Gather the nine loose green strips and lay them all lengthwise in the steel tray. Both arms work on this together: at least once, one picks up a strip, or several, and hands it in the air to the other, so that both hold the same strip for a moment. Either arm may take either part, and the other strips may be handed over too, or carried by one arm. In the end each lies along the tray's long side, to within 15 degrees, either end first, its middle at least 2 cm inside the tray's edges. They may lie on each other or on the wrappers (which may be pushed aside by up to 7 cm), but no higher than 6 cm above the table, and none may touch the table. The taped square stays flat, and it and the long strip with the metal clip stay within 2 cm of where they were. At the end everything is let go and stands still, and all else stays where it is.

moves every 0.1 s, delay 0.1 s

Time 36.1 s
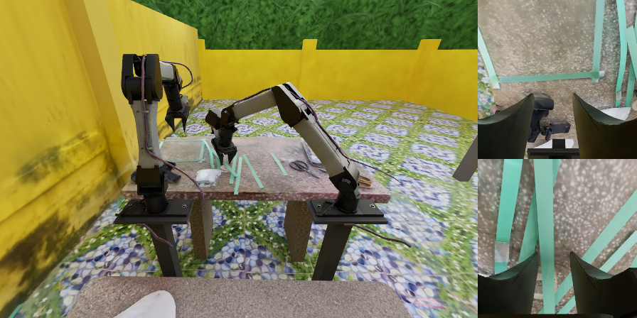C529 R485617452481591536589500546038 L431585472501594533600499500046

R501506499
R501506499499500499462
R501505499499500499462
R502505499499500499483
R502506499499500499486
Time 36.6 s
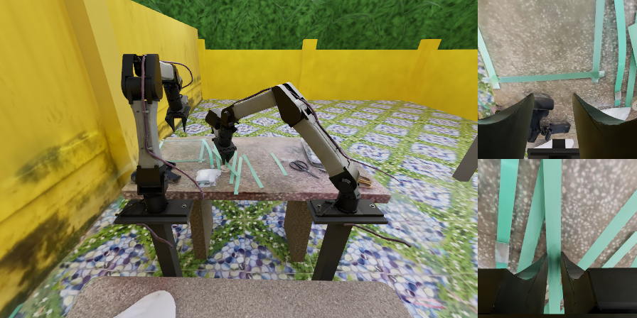C529 R484617453481591537589500546015 L431585472501594533600499500046

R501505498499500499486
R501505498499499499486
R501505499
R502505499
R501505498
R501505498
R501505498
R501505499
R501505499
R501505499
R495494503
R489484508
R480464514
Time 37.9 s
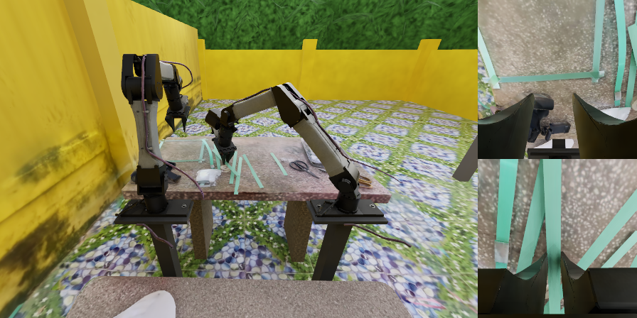C529 R485617452483592535589499546015 L431585472501594533600499500046

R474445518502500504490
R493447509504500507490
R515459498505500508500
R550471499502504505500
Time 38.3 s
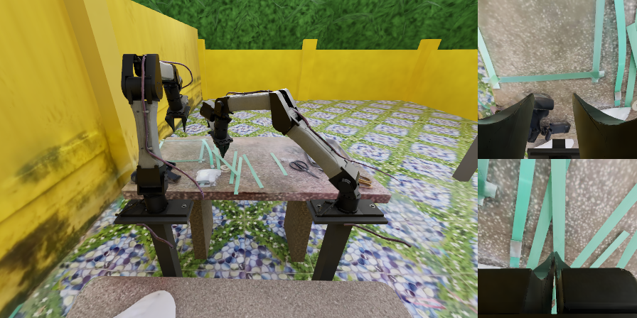C529 R483610454486593533589497546000 L431585472501594533600499500046

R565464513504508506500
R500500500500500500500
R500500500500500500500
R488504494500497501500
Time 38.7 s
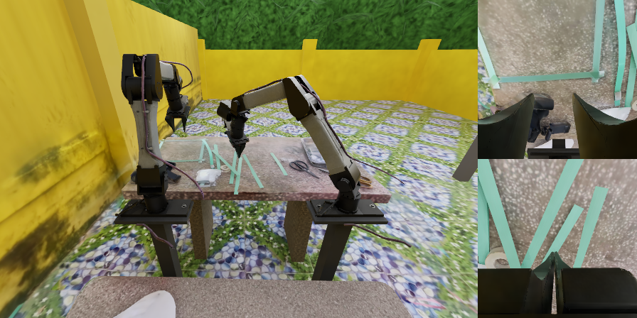C529 R499611455491594532592495540000 L431585472501594533600499500046

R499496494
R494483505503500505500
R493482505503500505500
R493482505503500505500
